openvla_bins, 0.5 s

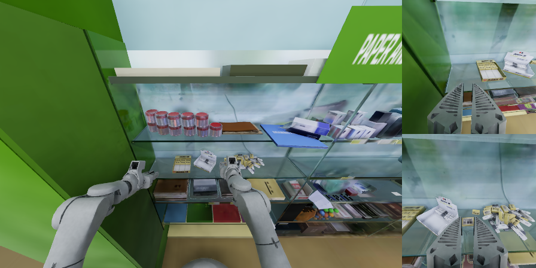R 159 197 751, 3 -5 100, 100 -1 -3, 36. L -276 233 675, 8 11 99, 100 5 -8, 25. Base. Camera 638, 0 -87 -50

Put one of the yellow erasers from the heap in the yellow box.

110 124 130 126 121 124 60 128 128 128 128 128 128 52 128 128 128
